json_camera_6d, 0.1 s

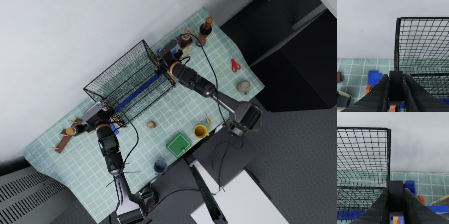R -33 -246 830, -46 -53 71, 76 -65 0, 14. L -313 -9 812, -46 -55 69, 78 -63 1, 14. Camera 1085, 0 -4 -100
{"right": {"position": [-0.033, -0.246, 0.830], "rotation": [-0.462, -0.538, -0.705, 0.756, -0.655, 0.004], "gripper": 0.014}, "left": {"position": [-0.313, -0.009, 0.812], "rotation": [-0.430, -0.542, -0.723, 0.775, -0.632, 0.012], "gripper": 0.014}}

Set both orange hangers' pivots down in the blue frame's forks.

{"right": {"position": [-0.035, -0.246, 0.840], "rotation": [-0.458, -0.562, -0.688, 0.762, -0.647, 0.021], "gripper": 0.040}, "left": {"position": [-0.315, -0.005, 0.826], "rotation": [-0.452, -0.564, -0.691, 0.764, -0.645, 0.027], "gripper": 0.040}}
